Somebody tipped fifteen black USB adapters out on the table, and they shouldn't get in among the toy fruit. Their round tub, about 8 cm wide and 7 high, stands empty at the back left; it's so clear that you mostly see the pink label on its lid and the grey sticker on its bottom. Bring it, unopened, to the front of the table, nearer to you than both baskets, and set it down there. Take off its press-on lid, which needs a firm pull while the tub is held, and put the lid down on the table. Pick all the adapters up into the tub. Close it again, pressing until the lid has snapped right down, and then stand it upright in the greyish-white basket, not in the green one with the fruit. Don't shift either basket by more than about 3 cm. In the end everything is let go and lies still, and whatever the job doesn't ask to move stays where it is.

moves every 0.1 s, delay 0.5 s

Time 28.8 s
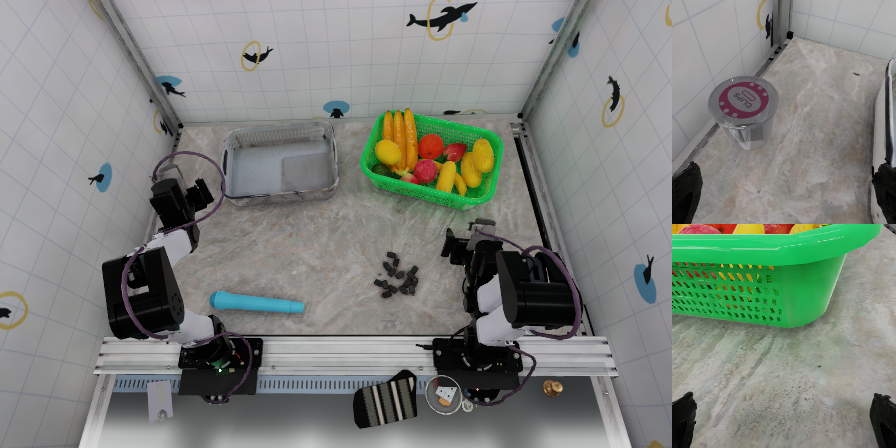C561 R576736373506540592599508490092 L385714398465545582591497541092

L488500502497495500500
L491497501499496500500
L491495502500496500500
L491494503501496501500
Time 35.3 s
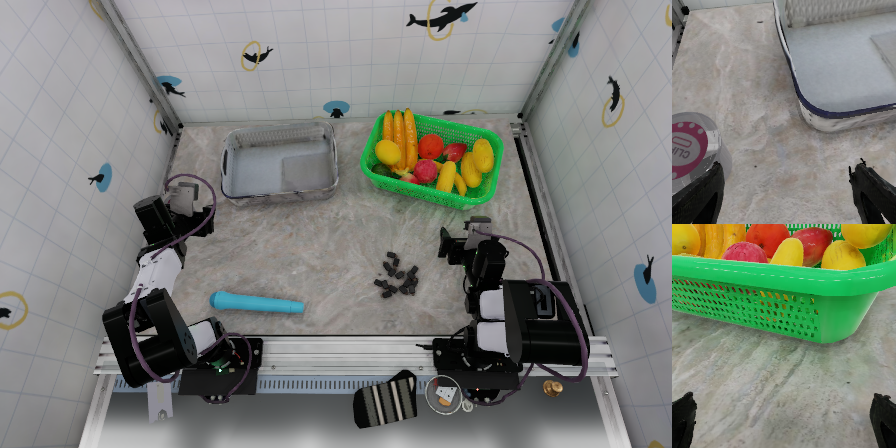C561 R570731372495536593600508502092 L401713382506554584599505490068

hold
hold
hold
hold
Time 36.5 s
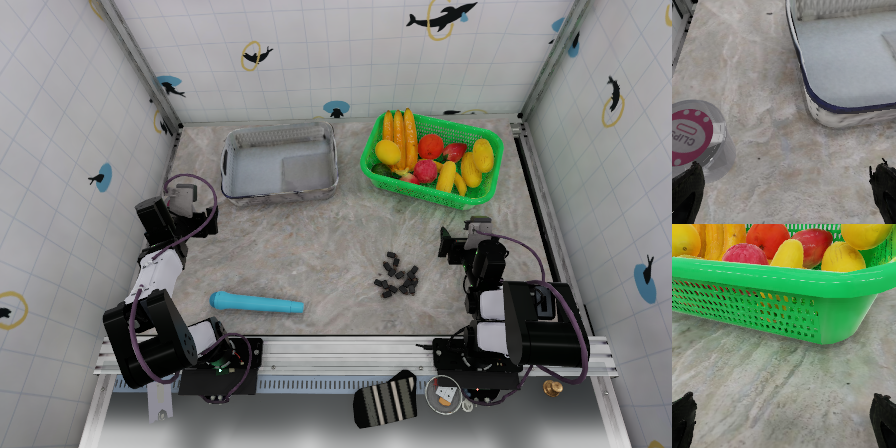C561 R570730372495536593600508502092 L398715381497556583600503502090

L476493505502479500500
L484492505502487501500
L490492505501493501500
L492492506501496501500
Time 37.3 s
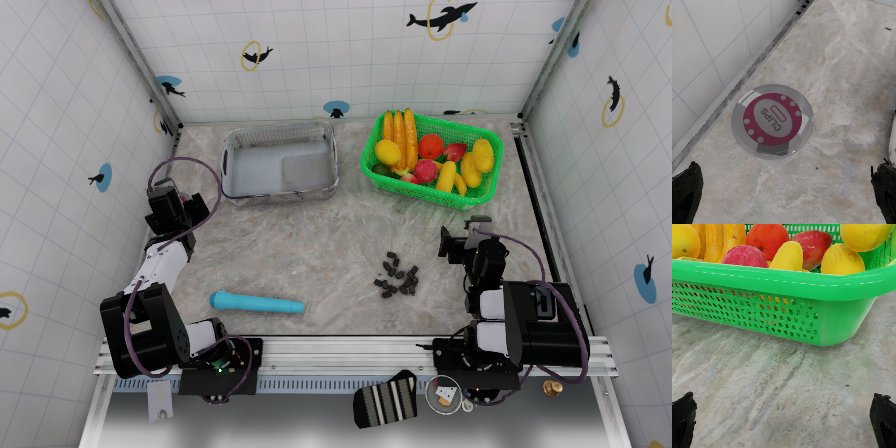C561 R570730373495536593600508502092 L386714381460557572588501548091

hold
hold
hold
L496508506
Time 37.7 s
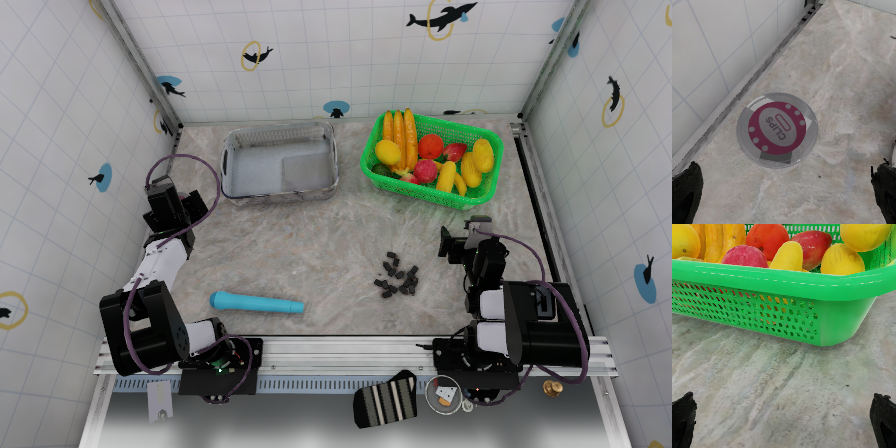C561 R570730373495536593600508502092 L385713382458556571587501550091

L493514512
L488520519
L485520524
L484513525505501501500
L486507525506502502500
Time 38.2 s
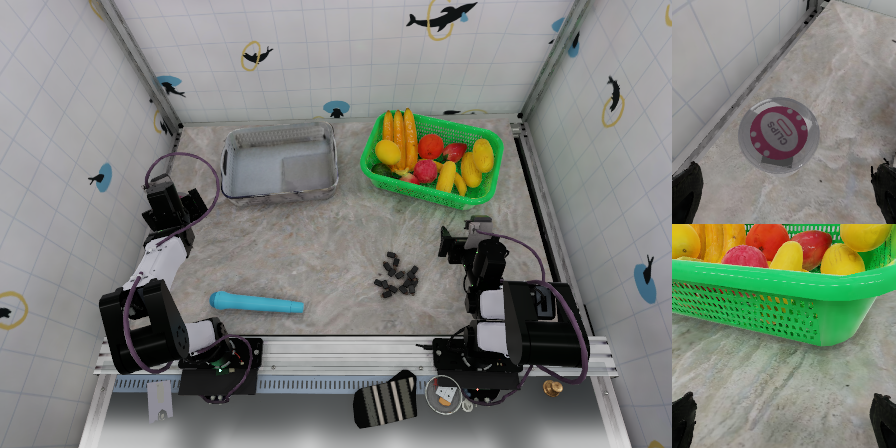C561 R570730373495536593600508502092 L385713383458556571586501551091

L489502524507503502500
L490502523506503502500
L492501518505503502500
L494501514504503501500
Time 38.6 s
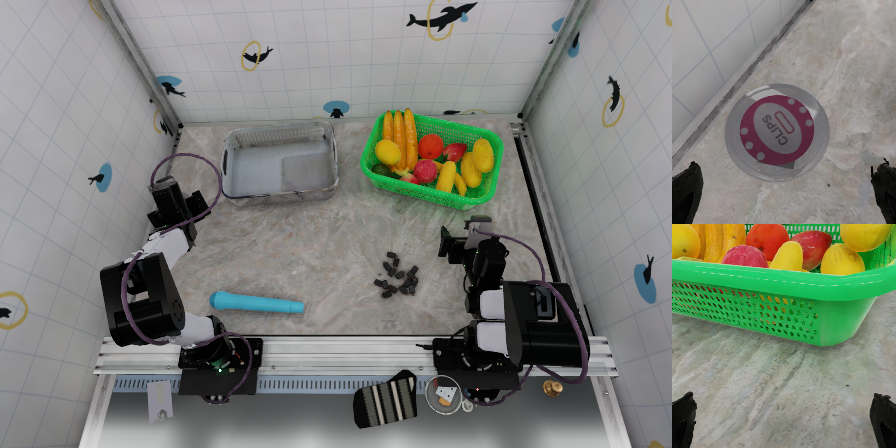C561 R570730373495536593600508502092 L382723387458561567586503552091

L496497509504503501500
L497496506504503501500
L498497504503503501500
L499498503502503501500
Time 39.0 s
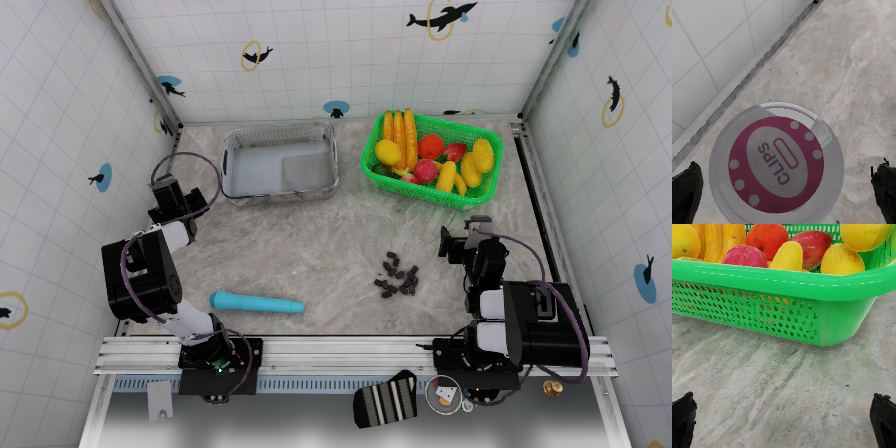C561 R570730373495536593600508502092 L379727393457559568585502553091

L499499502501503500500
L499500502501503500500
hold
hold
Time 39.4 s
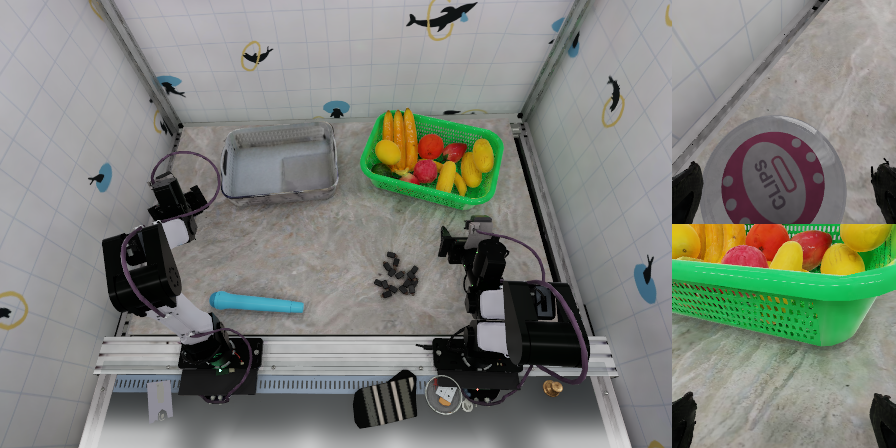C561 R570730373495536593600508502092 L378727395456558569585501552091

L503488497
L504475493
L509463483
L513452475
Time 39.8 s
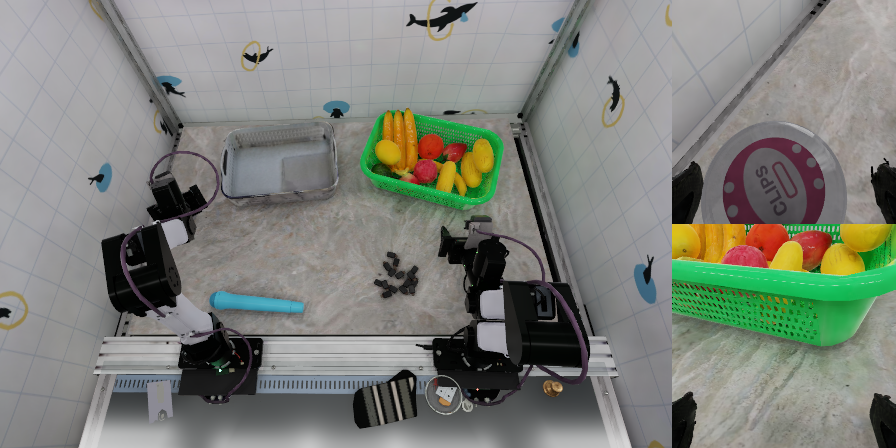C561 R570730373495536593600508502092 L377727395457557570586501551091

L516461470
L516479466497498499500
L516500469494498498500
L515514470492498498500
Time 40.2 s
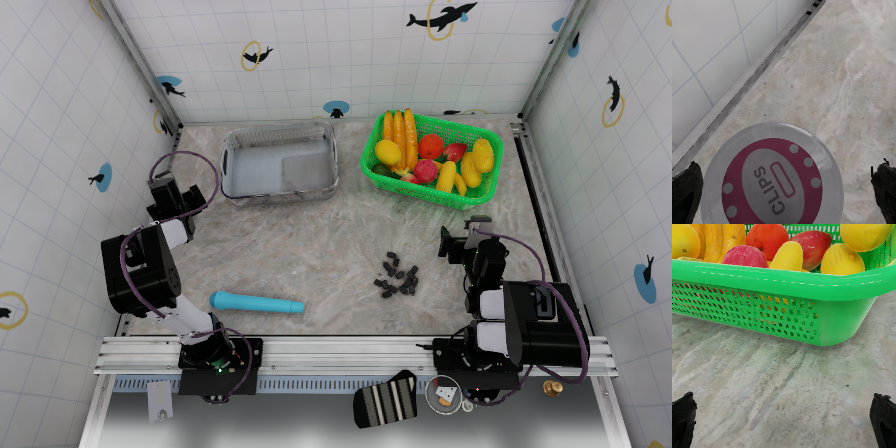C561 R570730373495536593600508502092 L378725395458557571587501550091

L510518475492497498500
L506515481494497498500
L504510485496497498500
L503508487496497498500
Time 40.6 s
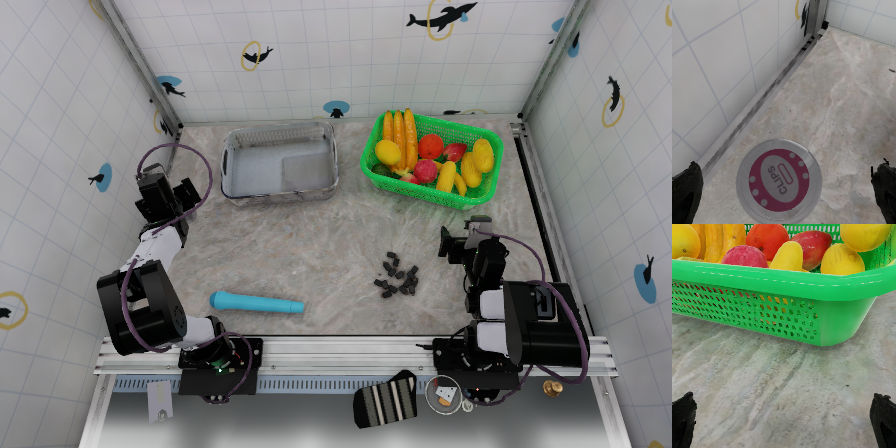C561 R570730373495536593600508502092 L381708389458550575587499549091

L504507487496497499500
L503507487497497499500
L503506489498497499500
L501505493498498499500
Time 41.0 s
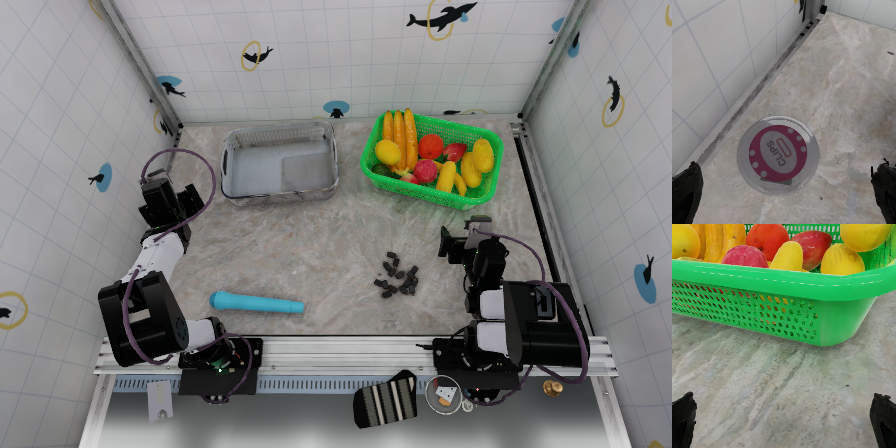C561 R570730373495536593600508502092 L383711386459554574587501549091

L500503497
hold
hold
hold
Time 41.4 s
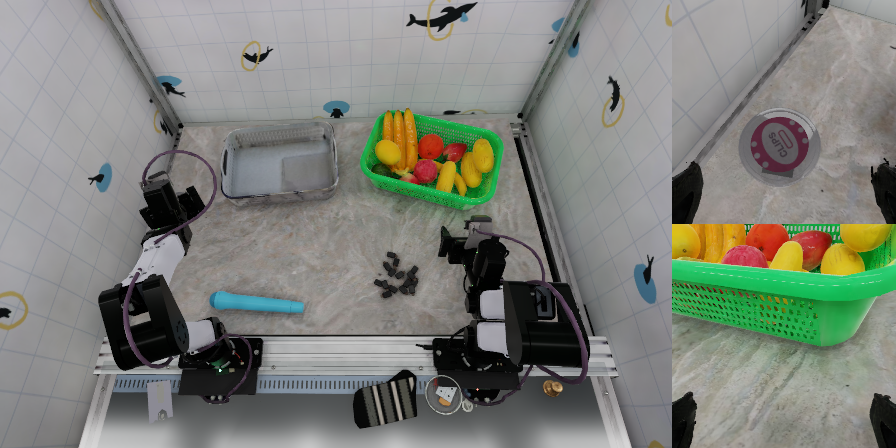C561 R570730373495536593600508502092 L383712384458555572587501550091

hold
hold
hold
hold
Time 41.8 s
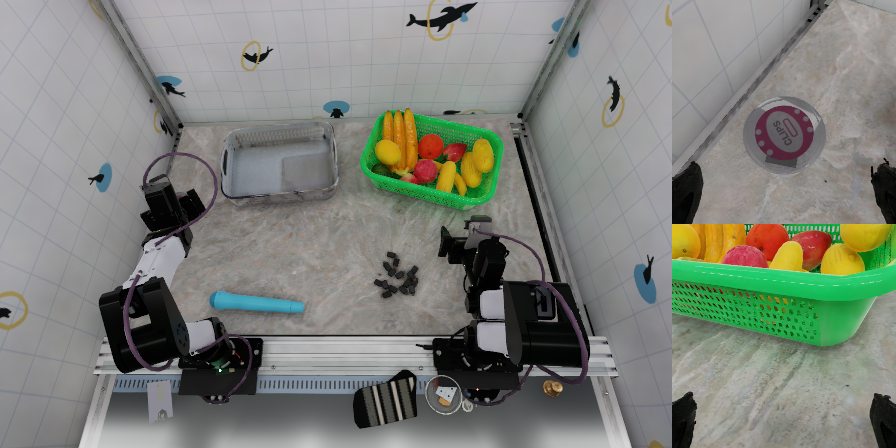C561 R570730373495536593600508502092 L384713383457557570586501551091

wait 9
L498505507
L495512513
L491521521
L488527526
L486522527
L486513527504500501500
L486505527506500502500
L484502526506500502500
L486501522505500502500
